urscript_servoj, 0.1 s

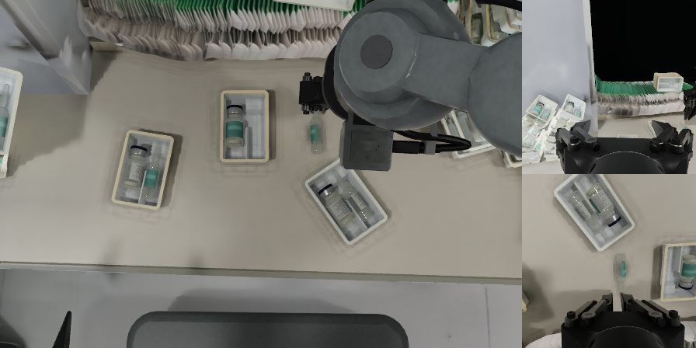R joints 14 60 -80 82 -37 17 -51, 540 -75 40, 26 6 -96, 1 100 7, 14. L joints 126 -75 -37 -136 -9 -2 1, 289 208 222, 94 -16 -30, -16 -99 0, 89. Camera 288 -3 714, 23 1 -97, 1 -100 -1
servoj([0.2522, 1.0475, -1.3980, 1.4374, -0.6506, 0.3051, -0.8985]) # right
rq_move(216) # right
servoj([2.2025, -1.3086, -0.6389, -2.3734, -0.1524, -0.0275, 0.0192]) # left
rq_move(0) # left

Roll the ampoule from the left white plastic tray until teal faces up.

servoj([0.2668, 1.1777, -1.4174, 1.3808, -0.6158, 0.2949, -1.0553]) # right
rq_move(217) # right
